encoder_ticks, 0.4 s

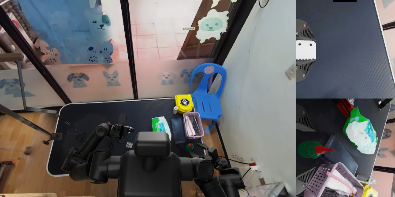R joints 70 -24 -36 -126 -19 -3 49, 210 -324 75, 58 56 -59, 69 -72 0, 76. L joints -3 46 -12 -132 112 67 74, 356 166 89, 43 -13 -89, -27 -96 1, 43. Camera -145 6 1310, 54 1 -84, 1 -100 0
2845,1780,1642,610,1828,2017,2609,76,2015,2569,1914,543,3321,2806,2887,43

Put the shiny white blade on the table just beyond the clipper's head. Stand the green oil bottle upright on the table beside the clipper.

2765,1758,1732,659,1877,2027,2568,72,2015,2569,1914,543,3321,2806,2887,0
